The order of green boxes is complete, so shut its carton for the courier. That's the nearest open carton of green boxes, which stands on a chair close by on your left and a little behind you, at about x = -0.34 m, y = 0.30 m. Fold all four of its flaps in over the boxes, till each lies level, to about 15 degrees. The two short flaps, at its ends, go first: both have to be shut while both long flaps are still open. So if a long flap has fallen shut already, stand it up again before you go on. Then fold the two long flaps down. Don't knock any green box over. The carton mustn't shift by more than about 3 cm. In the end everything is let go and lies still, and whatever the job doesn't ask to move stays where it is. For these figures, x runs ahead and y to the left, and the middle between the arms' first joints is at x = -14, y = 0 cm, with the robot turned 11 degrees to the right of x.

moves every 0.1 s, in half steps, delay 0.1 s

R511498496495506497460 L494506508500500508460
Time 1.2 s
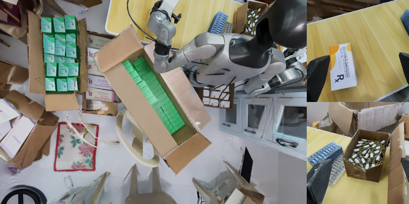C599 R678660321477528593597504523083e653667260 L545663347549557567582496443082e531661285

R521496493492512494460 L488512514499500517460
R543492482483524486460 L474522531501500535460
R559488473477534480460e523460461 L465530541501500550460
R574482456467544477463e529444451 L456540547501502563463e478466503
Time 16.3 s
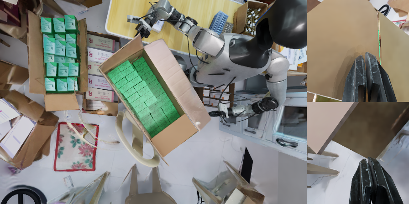C599 R614714222420558483517547587000e659649246 L501681307446521419461580546000e564669330

R497500505 L501480468533474517500
R497500505 L499486469535476516500
R497500505 L499490469535476516500
R497500505 L498496467535476516500
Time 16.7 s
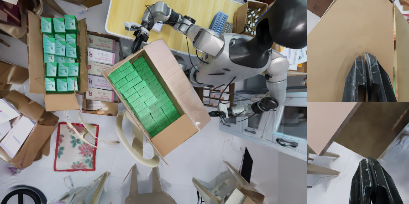C599 R614714222420558483516547587000e659649246 L501680299457530415449570550000e561668331

R499500504 L498500467534478514500
L497504463535478516500
L499508463535480516500
L499514458535478516500
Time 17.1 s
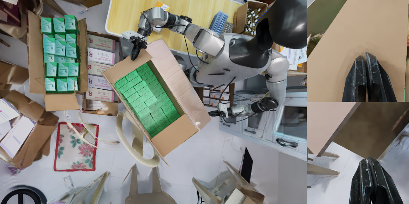C599 R614714222420558483516547587000e659649246 L501683290466542416438558553000e557668330

L499518458533480517500
L499522458530482516500
L498524461526484515500
L497520471519488515500
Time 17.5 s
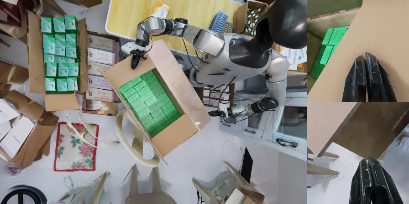C599 R614714222420557483516547587000e659649246 L501688281473552419430547553000e554669327

L498514480514492512500
L491490490509496514500
L484470495507496517500
L469442495503496522500
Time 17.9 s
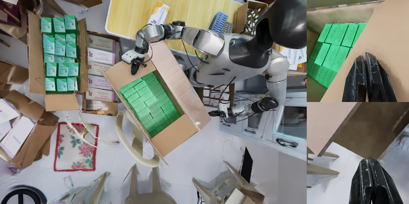C599 R614714222420558483516547587000e659649246 L501689276475554420426543552000e552669325

L458422494500496525500
L460424498497498524500
L470438503495500518500
L482462508498502513500
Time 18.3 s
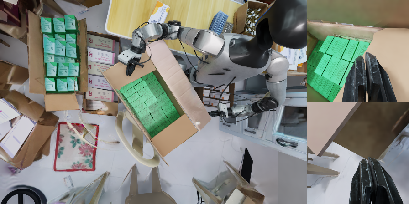C599 R614714222420558483516547587000e659649246 L495679273471550418420535550000e546667324

L490476509501502510500
L495484510502500508500
L497486509502500508500
L496484508502500508500
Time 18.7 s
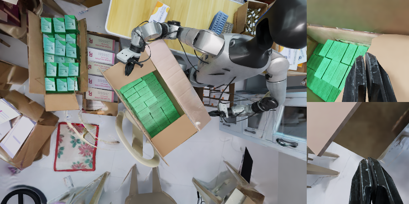C599 R614714222420558483516547587000e659649246 L494678273470549418420534550000e545667324

L496484508502500508500
L496488508
L498494507
L499498503
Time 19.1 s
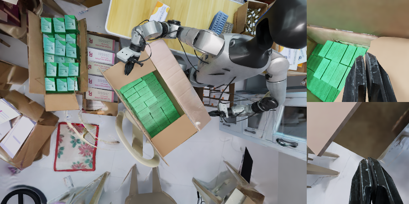C599 R614714222420558483516547587000e659649246 L494676274468549419420531550000e545666324

hold
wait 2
L491484497495504506500
L481466493491506511500
L460434487482516522500
